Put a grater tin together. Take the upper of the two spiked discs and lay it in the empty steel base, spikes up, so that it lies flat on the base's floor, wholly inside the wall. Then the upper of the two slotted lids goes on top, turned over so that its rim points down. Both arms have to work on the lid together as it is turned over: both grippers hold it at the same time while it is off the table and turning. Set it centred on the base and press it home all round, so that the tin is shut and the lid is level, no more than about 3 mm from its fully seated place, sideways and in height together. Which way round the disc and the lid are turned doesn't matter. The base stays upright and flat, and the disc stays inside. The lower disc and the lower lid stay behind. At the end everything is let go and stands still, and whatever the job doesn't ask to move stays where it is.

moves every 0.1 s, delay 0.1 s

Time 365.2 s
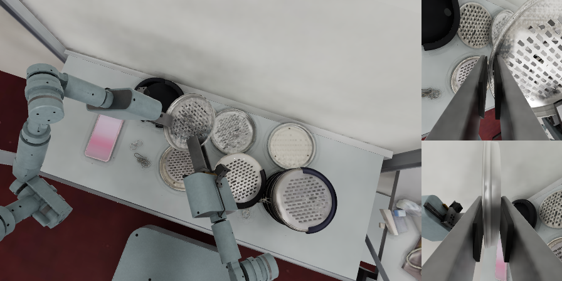C579 R490673283472518594549587498014e531702135 L473685298559581497579442482006e387685254

R498493504505503488490 L505497508505502489494e494512484
R497489506507503484490e495499505 L506496510507503484494
R495488506507502484490e497500507 L504496509507503483494
R494488505508502483490 L502496508507502483494
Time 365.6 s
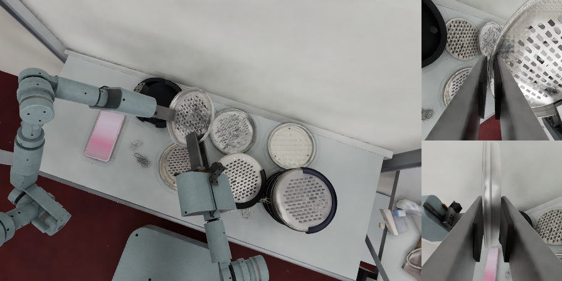C579 R490669286480514597566575503014e529701137 L476683302574567501565429473006e384690247

R492488503507502483490 L501495507506502484494
R491489502506501484490 L500495505506501484494
R494493501504500491490e505501506 L499497503504500490494
R494493501504500491490e507502507 L498498502503500491494
